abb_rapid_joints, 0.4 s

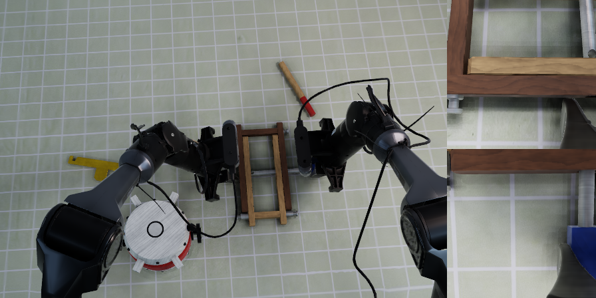R joints 12 116 -78 22 54 -92, 370 -158 15, -3 26 -97, 100 2 -3, 20. L joints -24 122 -80 -46 44 97, 369 10 15, 2 -57 -82, -100 -3 -1, 22. Camera -5 42 1074, 37 -2 -93, -4 -100 0
T_ROB_R: MoveAbsJ [11.7,115.8,-77.6,21.6,54.2,-92.2], vmax, fine, tool0;
T_ROB_R: g_MoveTo 19.6;
T_ROB_L: MoveAbsJ [-23.6,121.7,-79.5,-46.1,44.1,97.1], vmax, fine, tool0;
T_ROB_L: g_MoveTo 22.1;

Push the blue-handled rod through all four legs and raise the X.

T_ROB_R: MoveAbsJ [12.8,116.3,-78.4,21.9,53.9,-91.7], vmax, fine, tool0;
T_ROB_R: g_MoveTo 0.0;
T_ROB_L: MoveAbsJ [-23.6,121.8,-79.5,-46.1,44.1,97.1], vmax, fine, tool0;
T_ROB_L: g_MoveTo 22.4;
